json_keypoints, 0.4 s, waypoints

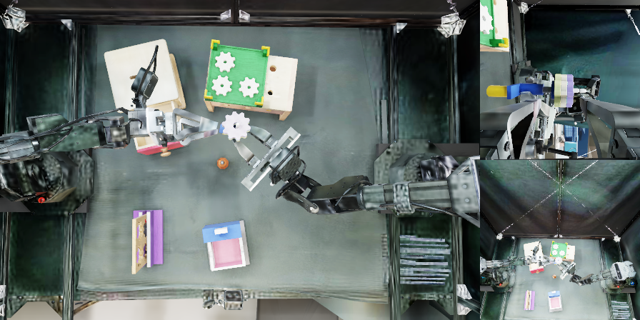R 98 -3 219, 66 75 0, -75 66 0, 17. L 93 42 269, 9 -100 -2, 1 -2 100, 49. Camera -2 2 884, 6 -2 -100, 0 -100 2
{"right": {"points": [18.1, -92.7, 219.4, 111.5, -15.1, 218.9, 83.7, 9.5, 218.7]}, "left": {"points": [81.8, 161.4, 272.1, 93.5, 41.1, 304.0, 92.8, 42.7, 234.6]}}

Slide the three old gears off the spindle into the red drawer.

{"right": {"points": [18.1, -92.6, 219.3, 105.1, -9.4, 218.8, 90.1, 3.8, 218.7]}, "left": {"points": [84.2, 145.7, 274.3, 93.9, 25.9, 308.3, 94.6, 26.4, 238.8]}}
